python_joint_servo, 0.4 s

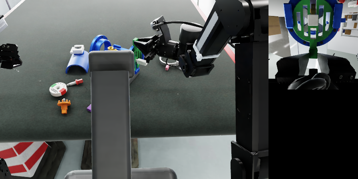R joints 8 120 55 66 -51 0, 462 -47 171, 51 86 0, -86 51 0, 20. L joints 23 71 56 -41 23 31, 313 310 202, 62 -17 -76, 26 97 0, 60. Camera -163 -18 507, 75 -2 -66, -3 -100 -1
right.servo_j([0.142, 2.090, 0.954, 1.157, -0.891, -0.007])
right.gripper.move(0.020)
left.servo_j([0.408, 1.238, 0.973, -0.717, 0.407, 0.541])
left.gripper.move(0.060)

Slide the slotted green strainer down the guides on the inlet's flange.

right.servo_j([0.142, 2.101, 0.947, 1.172, -0.892, -0.011])
right.gripper.move(0.000)
